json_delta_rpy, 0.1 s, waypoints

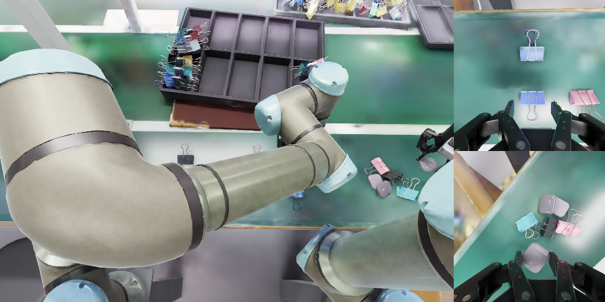R 371 -551 102, -9 -8 -99, 74 66 -12, 49. L 414 -184 63, -8 -1 -100, 2 100 -2, 65. Camera 81 18 777, 43 1 -90, 2 -100 0

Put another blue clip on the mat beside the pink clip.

{"right": {"position": {"x": -0.2, "y": 0.2, "z": -0.4}, "rotation": {"roll": -0.1, "pitch": -0.5, "yaw": 0.0}, "grip": 0.12}, "left": {"position": {"x": 4.3, "y": 7.6, "z": 0.6}, "rotation": {"roll": -0.2, "pitch": 0.1, "yaw": 0.1}, "grip": 0.76}}
